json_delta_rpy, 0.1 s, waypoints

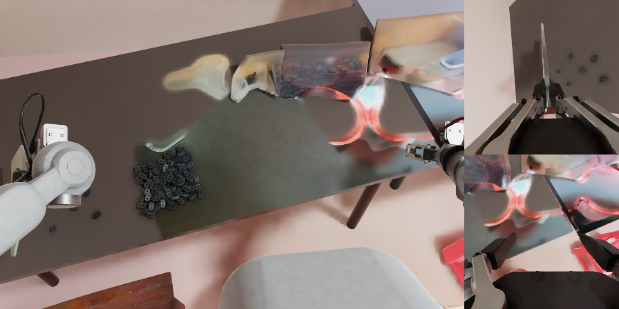R 546 -444 131, 63 -13 -77, -20 -98 1, 100. L 476 470 197, 30 54 -79, 13 -84 -52, 5. Camera -8 69 1098, 51 -4 -86, -7 -100 0

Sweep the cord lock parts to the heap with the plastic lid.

{"right": {"position": {"x": -0.6, "y": -0.4, "z": -0.7}, "rotation": {"roll": 0.1, "pitch": 0.0, "yaw": 0.0}}, "left": {"position": {"x": -4.5, "y": 23.0, "z": -20.5}, "rotation": {"roll": 3.0, "pitch": 0.0, "yaw": -0.1}, "grip": 0.00}}
